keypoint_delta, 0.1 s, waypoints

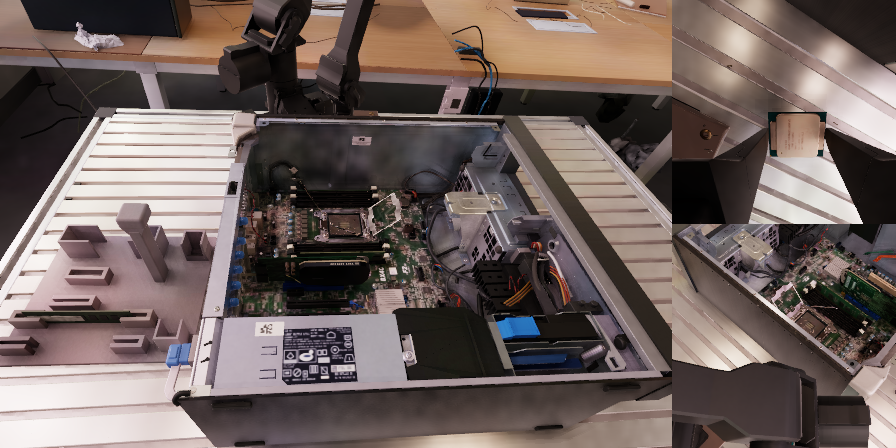R -69 459 614, 5 100 -8, -84 0 -55, 49. Camera 470, 5 74 67, 100 -6 0

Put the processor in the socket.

R499483499497499499508501505
